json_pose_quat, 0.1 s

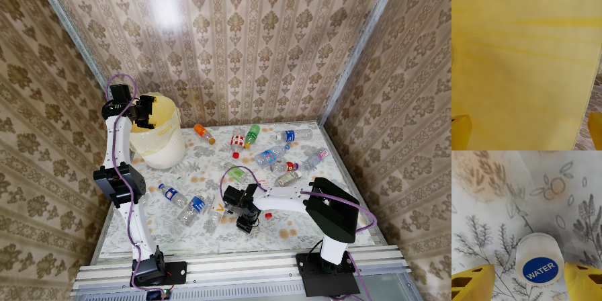R 168 -45 16, -1 -2 -100, 84 -54 0, 53. L 599 349 283, 76 -25 -60, 57 -19 80, 86. Camera -78 39 823, 62 -1 -78, -5 -100 -3
{"right": {"position": [0.168, -0.045, 0.016], "rotation": [0.006, 0.877, 0.480, -0.008], "gripper": 0.053}, "left": {"position": [0.599, 0.349, 0.283], "rotation": [0.362, 0.725, 0.525, 0.259], "gripper": 0.086}}

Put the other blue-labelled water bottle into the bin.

{"right": {"gripper": 0.054}, "left": {"position": [0.598, 0.349, 0.285], "rotation": [0.361, 0.726, 0.523, 0.261]}}
